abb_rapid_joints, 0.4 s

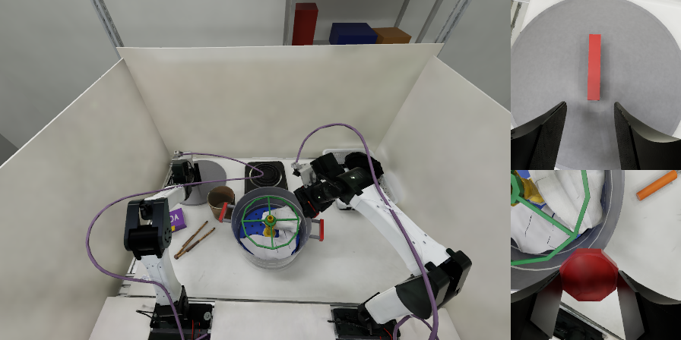R joints 28 91 93 -65 -5 -10, 302 -134 233, 35 30 -89, 63 -78 -1, 56. L joints 6 115 73 11 -5 -3, 540 377 101, 84 17 -51, 20 -98 0, 49. Camera -75 35 873, 65 4 -76, 3 -100 -2
T_ROB_R: MoveAbsJ [28.1,91.0,93.2,-65.1,-5.3,-9.6], vmax, fine, tool0;
T_ROB_R: g_MoveTo 56.0;
T_ROB_L: MoveAbsJ [5.7,114.6,73.2,10.5,-4.6,-2.6], vmax, fine, tool0;
T_ROB_L: g_MoveTo 49.2;

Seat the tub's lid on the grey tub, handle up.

T_ROB_R: MoveAbsJ [36.1,97.5,98.7,-65.4,-8.7,-16.1], vmax, fine, tool0;
T_ROB_R: g_MoveTo 39.5;
T_ROB_L: MoveAbsJ [5.7,114.7,73.2,10.6,-4.6,-2.4], vmax, fine, tool0;
T_ROB_L: g_MoveTo 50.0;
